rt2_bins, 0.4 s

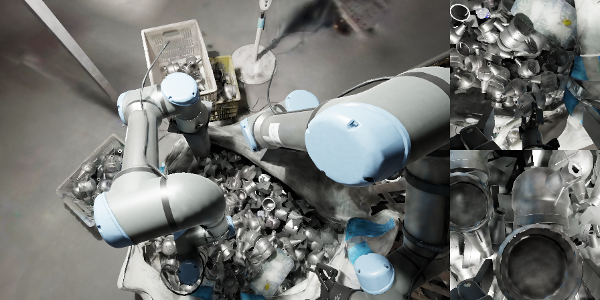R 546 -72 430, -7 3 -100, -46 -89 1, 87. L 542 309 728, 1 -43 -90, 100 1 0, 88. Camera 368 6 1542, -28 -5 -96, -16 99 0

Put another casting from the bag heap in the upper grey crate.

0 127 128 123 126 127 128 121 128 128 128 128 128 128 1
